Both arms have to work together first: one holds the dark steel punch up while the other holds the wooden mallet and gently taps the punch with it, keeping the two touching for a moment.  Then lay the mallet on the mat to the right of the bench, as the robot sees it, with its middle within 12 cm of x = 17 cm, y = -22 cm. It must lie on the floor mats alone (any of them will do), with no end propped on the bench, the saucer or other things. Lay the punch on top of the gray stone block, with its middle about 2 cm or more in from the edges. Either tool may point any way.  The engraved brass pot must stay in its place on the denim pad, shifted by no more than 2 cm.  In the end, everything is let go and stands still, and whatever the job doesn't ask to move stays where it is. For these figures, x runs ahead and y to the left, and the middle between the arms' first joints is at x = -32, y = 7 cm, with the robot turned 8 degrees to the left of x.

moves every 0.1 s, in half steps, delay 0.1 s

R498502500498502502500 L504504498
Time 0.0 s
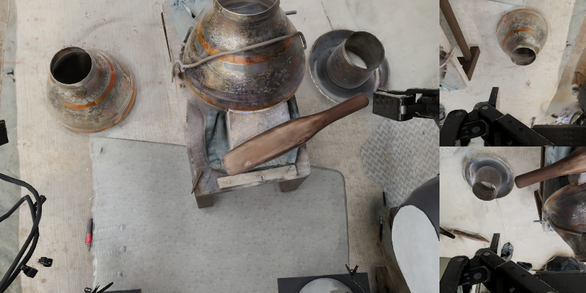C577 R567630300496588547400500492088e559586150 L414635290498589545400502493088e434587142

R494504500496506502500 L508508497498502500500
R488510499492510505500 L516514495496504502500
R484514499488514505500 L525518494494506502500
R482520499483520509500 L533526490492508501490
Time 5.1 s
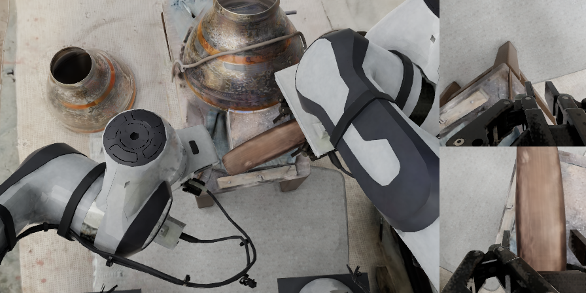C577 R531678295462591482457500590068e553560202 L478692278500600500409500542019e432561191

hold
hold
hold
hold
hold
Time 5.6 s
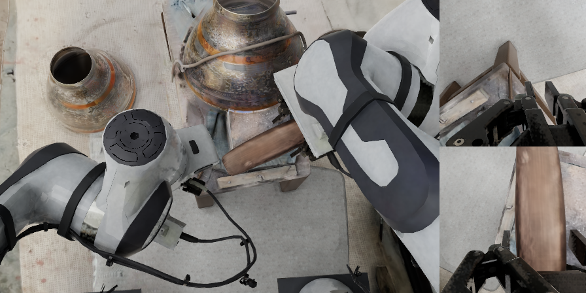C577 R530679295462591482457500590068e553560202 L478692278500600500409500542019e432561191

R500500500500498500460
R500502500500498500460
R502502500500500500460
R502500502500500500460
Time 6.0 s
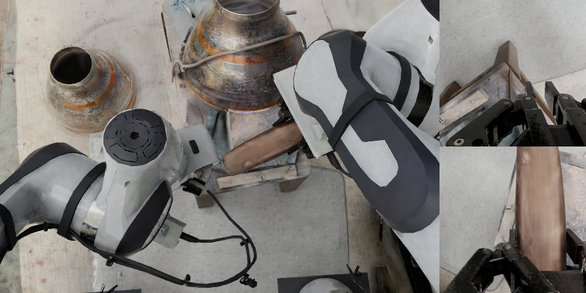C577 R530679295462591482456500590053e553560202 L478692278500600500409500542019e432561191

R502500500500500500460
R500500500500500500460
R500500500500500500460
R500494500
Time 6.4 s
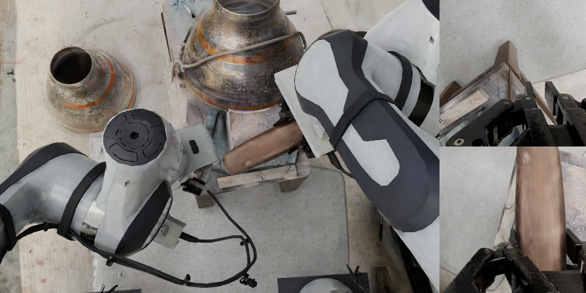C577 R531679295462591482456500590053e553561201 L478692278500600500409500542019e432561191

R500486498
R511470493500504500490 L506504500
R523456486500508500490 L510510501
R542456479500512500490 L526528500
R550464478498516500490 L536542501
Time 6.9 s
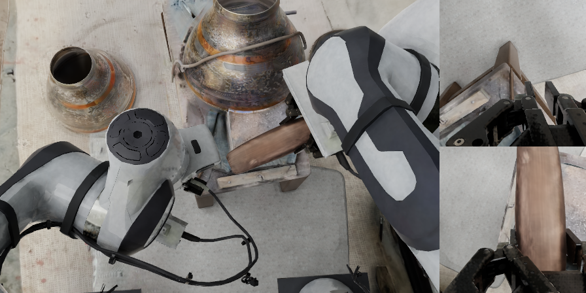C577 R535672294461591484461500592053e553561197 L480694278500600499409500542019e433560194

R533482486498510500490 L528530500
R519488491500506500490 L520526503
R510494495500506500490 L516524501
R515492493500506500490 L520534499
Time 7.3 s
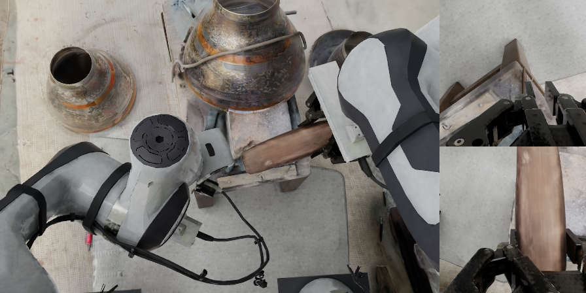C577 R540670292460591486467500595053e552562192 L485700278500600499409500542019e437560201

R510492495 L514532501
R502494496 L506522502
R500496500 L502518500
L502516500
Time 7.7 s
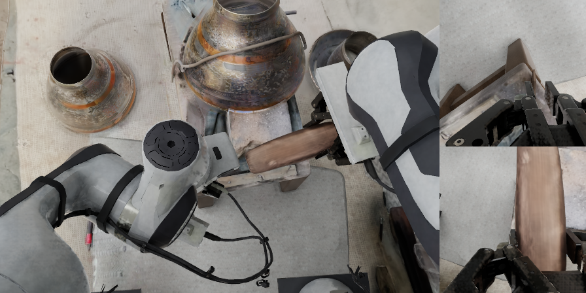C577 R541669291460591486468500595053e552563191 L487706278500600499409501542019e440560207

L502516500
L500510502
L500510500
L500510500
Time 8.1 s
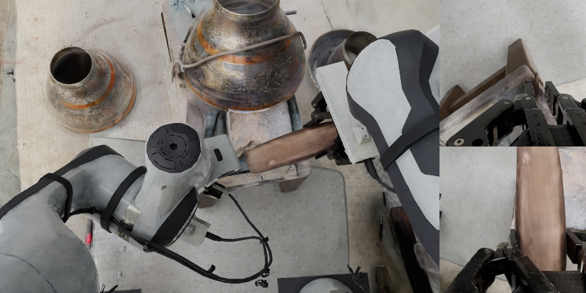C577 R541669291460591486468500595053e552563191 L487708278500600499409501542019e442561210

L502512500
L500508500
hold
hold
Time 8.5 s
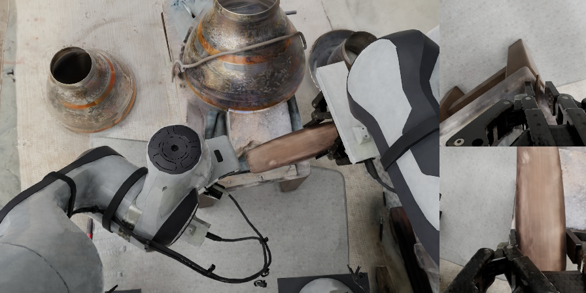C577 R541669291460591486468500595053e552563190 L487710278500600499409501541019e442561212

hold
L500500500502500500481
L500502500502500500481
L500502500502500500484
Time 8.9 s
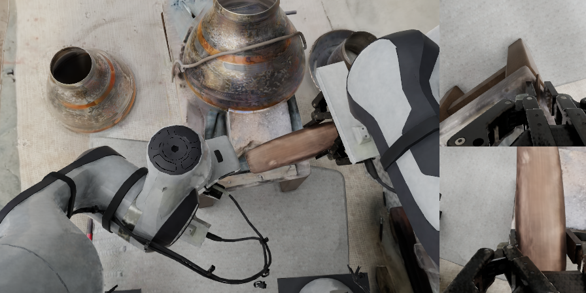C577 R541669291460591486468500595053e552563190 L487710278500600500409500542008e442561212

L500500500500500500493
L500500500500500500495
L500500500500500500495
L498492500500500500495
L498482502
L500458496500496498495
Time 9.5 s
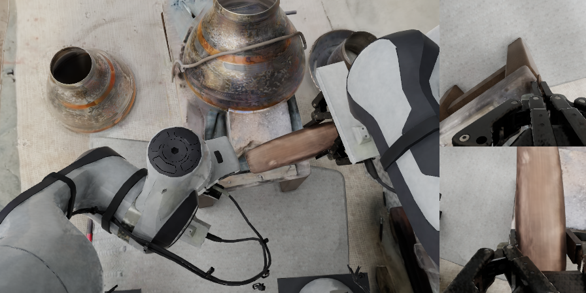C577 R541669291460591486468500595053e552563190 L487709278500600500409500542006e441561208

L503442490498492496495
L516430475499482492495
L525430466497474488495
L531432460499470484495
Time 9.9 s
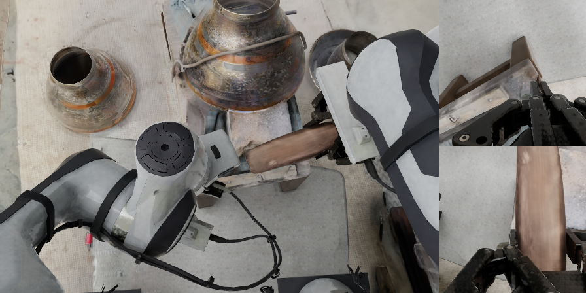C577 R541669291460591486468500595053e552563190 L490695275505600500405505529006e435561195

L531432458499468482495
L537436461499468482495
L543440461497468484495
L553448468497466484495
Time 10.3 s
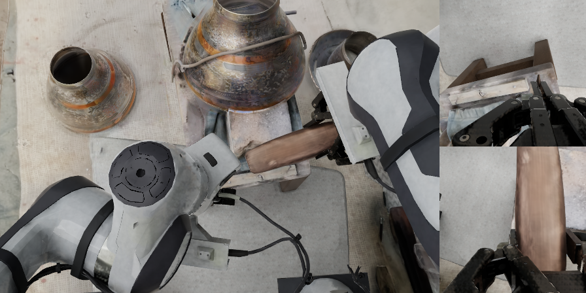C577 R541669291460591486468500595053e552563190 L497682268517598503402517505006e426564180

L558454472497468484495
L564460477499468484495
L566460481499468484495
L567466491499474486495
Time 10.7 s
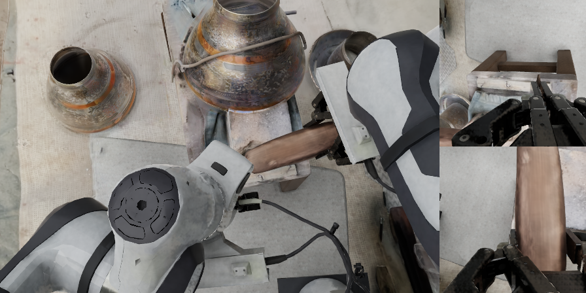C577 R541669291460591486468500595053e552563190 L509673263527596508406528481006e423566174

L562474499499482490495
L544486505498490494495
L537492509
L531494510500496498495
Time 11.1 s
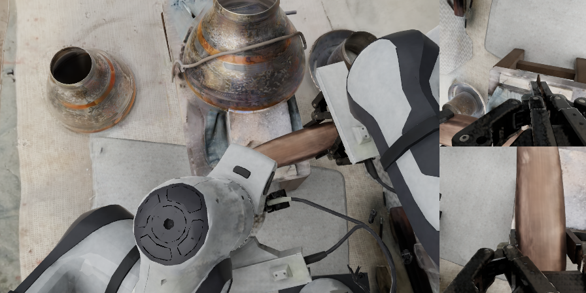C577 R541669291460591486468500595053e552563190 L519669263531594510409533473006e426565175

L533494510e527492514
L527496510
L520496507
L518496505498498498495
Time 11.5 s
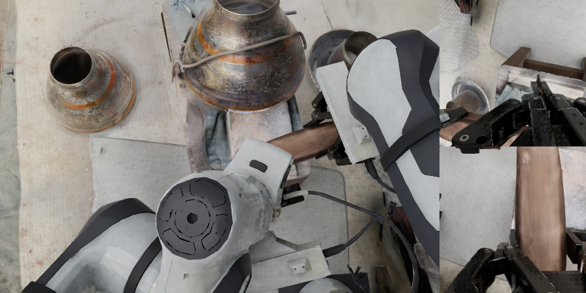C577 R541669291460591486468500595053e552563190 L524668265532594510410533472006e429564177

L514498505
L516496505
L518498505
L518498505
